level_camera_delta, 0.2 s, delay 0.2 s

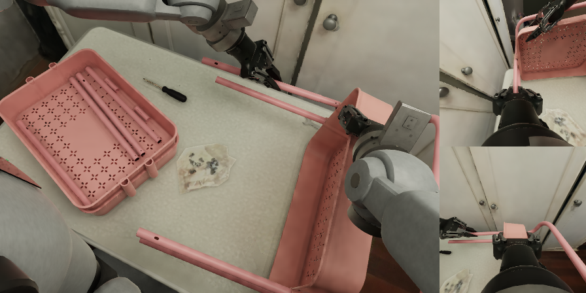R 298 569 370, 31 59 75, 90 5 -42, 76. L 139 641 497, 65 76 -9, -34 19 -92, 17. Camera 833, 0 89 46, 100 0 0

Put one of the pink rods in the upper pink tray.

R506517486495502500458 L488497506501500500483
